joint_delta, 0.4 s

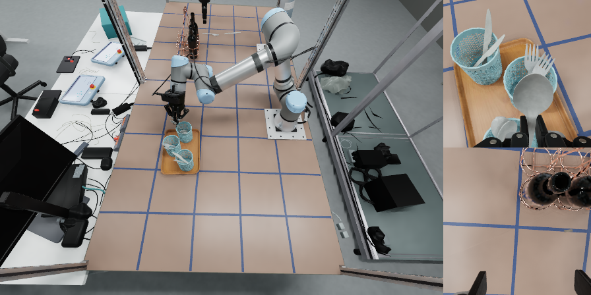R joints 91 -84 85 -95 -93 -4, 556 -245 325, 3 -4 -100, 7 -100 4, 88. L joints -76 -113 -93 -46 117 -57, 670 524 195, 13 50 -86, 96 -27 -1, 12. Camera 449 1137 1026, -3 -49 -87, -100 -1 4

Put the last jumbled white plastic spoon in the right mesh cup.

L512507488512465572488
